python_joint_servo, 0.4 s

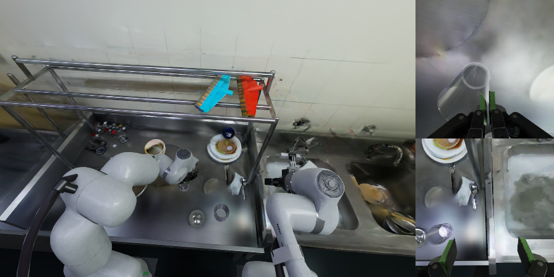R joints -2 -63 -7 -160 -3 125 -6, 348 -351 398, 48 1 -88, 1 -100 0, 87. L joints -9 13 -14 -136 15 152 -52, 485 102 90, 11 4 -99, 30 -96 -1, 6. Camera -40 -49 1096, 67 3 -74, 6 -100 2
right.servo_j([-0.043, -1.103, -0.117, -2.800, -0.049, 2.184, -0.097])
right.gripper.move(0.087)
left.servo_j([-0.162, 0.223, -0.238, -2.375, 0.263, 2.651, -0.910])
left.gripper.move(0.006)

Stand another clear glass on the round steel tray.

right.gripper.move(0.088)
left.servo_j([-0.061, 0.095, -0.220, -2.484, 0.150, 2.649, -0.694])
left.gripper.move(0.000)
